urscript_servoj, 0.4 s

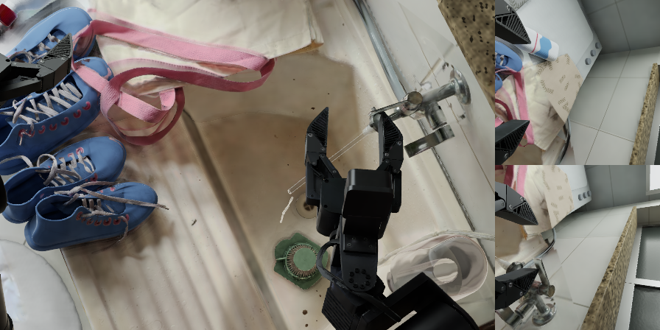R joints 16 -16 30 -141 -20 44 -40, 414 -80 521, 90 5 -43, 6 -100 1, 65. L joints -1 11 17 -135 -28 72 -61, 476 331 545, 77 -24 -60, -29 -96 1, 103. Camera 166 17 1438, 18 3 -98, 15 -99 0
servoj([0.2802, -0.2857, 0.5155, -2.4616, -0.3409, 0.7746, -0.6964]) # right
rq_move(93) # right
servoj([-0.0246, 0.1957, 0.3026, -2.3614, -0.4919, 1.2598, -1.0702]) # left
rq_move(0) # left

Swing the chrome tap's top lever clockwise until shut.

servoj([0.2818, -0.2896, 0.5129, -2.4673, -0.3488, 0.7746, -0.6946]) # right
rq_move(122) # right
